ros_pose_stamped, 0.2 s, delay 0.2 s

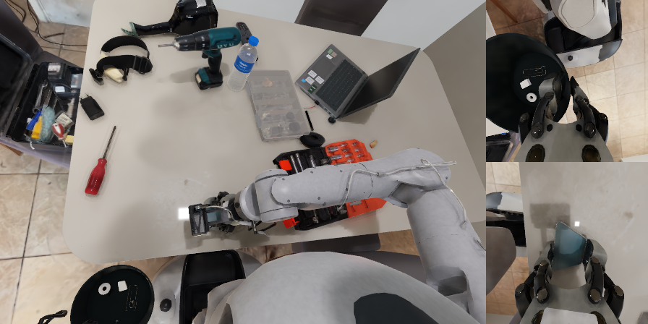R 229 89 27, -6 42 -91, 99 12 -1, 59. L -20 318 72, -12 -52 -85, -98 20 1, 10. Camera 162 191 705, 31 -28 -91, -8 -96 27
right_pose: {position: {x: 0.2294, y: 0.0885, z: 0.0268}, orientation: {x: -0.647, y: -0.731, z: -0.142, w: 0.165}}
right_gripper: {position: 0.0592}
left_pose: {position: {x: -0.0204, y: 0.3181, z: 0.0718}, orientation: {x: 0.607, y: -0.745, z: 0.170, w: 0.217}}
left_gripper: {position: 0.0098}

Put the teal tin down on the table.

right_gripper: {position: 0.0178}
left_pose: {position: {x: 0.0421, y: 0.3176, z: 0.0718}, orientation: {x: 0.623, y: -0.733, z: 0.179, w: 0.209}}
left_gripper: {position: 0.0000}
